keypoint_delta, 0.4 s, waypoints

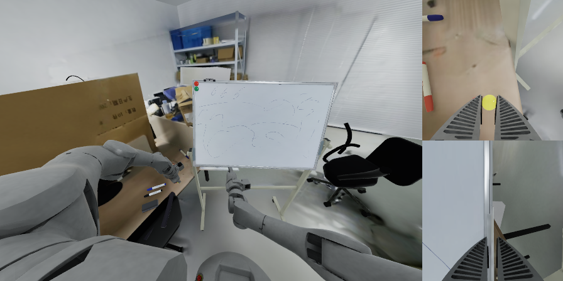R 78 680 591, 0 36 93, -8 93 -36, 15. L -327 804 613, -4 93 37, 71 29 -64, 25. Base. Head 12 36. Camera 674, -5 58 82, 100 8 0

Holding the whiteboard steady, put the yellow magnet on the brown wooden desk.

R500500500500508497501492503 L501508501492497506507503493 B500500500
